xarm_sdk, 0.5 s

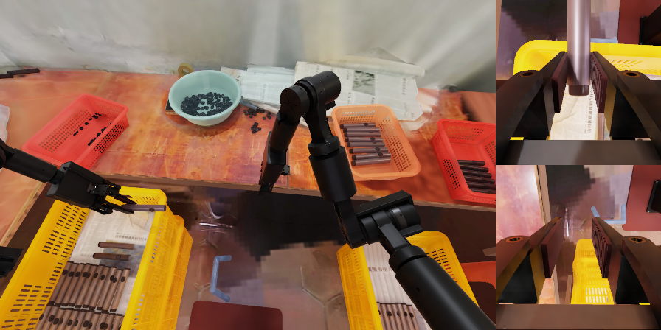R 488 -70 108, 1 10 -99, -100 0 -1, 28. L 405 356 51, 3 -42 -91, -100 -7 0, 21. Camera 167 -51 751, 53 4 -85, 9 -100 0
right.set_servo_cartesian([488.2, -70.1, 107.7, -179.6, 6.0, -90.0])
right.set_gripper_position(283)
left.set_servo_cartesian([405.5, 356.2, 50.5, -179.7, -24.9, -86.1])
left.set_gripper_position(210)

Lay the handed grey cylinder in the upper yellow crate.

right.set_servo_cartesian([563.4, -136.2, 104.3, -179.6, 7.6, -102.7])
right.set_gripper_position(286)
left.set_servo_cartesian([403.9, 502.2, -11.2, -180.4, -24.3, -88.5])
left.set_gripper_position(0)
